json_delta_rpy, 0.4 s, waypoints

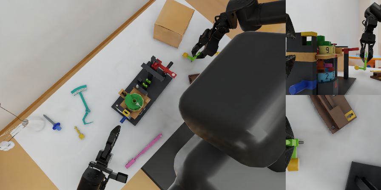R 236 -361 74, 3 29 -96, 94 33 13, 12. L 245 172 146, 39 -92 1, 1 -1 -100, 29. Camera 140 119 1049, 14 -14 -98, -70 -71 0

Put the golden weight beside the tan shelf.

{"right": {"position": {"x": 1.0, "y": 5.8, "z": 141.2}, "rotation": {"roll": -3.3, "pitch": 21.3, "yaw": -3.0}, "grip": 0.00}, "left": {"position": {"x": 0.1, "y": 0.0, "z": 0.0}}}
